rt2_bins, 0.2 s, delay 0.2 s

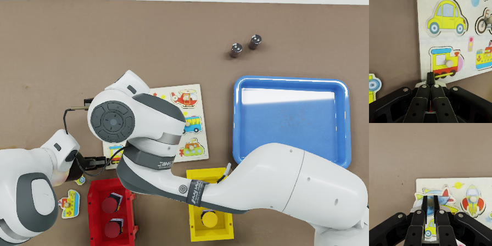R 594 183 80, 31 25 -92, 9 -97 -23, 12. L 429 207 19, 7 -45 -89, 9 -89 45, 1. Camera 423 -11 867, 14 0 -99, 0 -100 1

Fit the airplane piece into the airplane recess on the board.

0 128 130 123 128 128 127 255 128 128 128 128 128 128 254
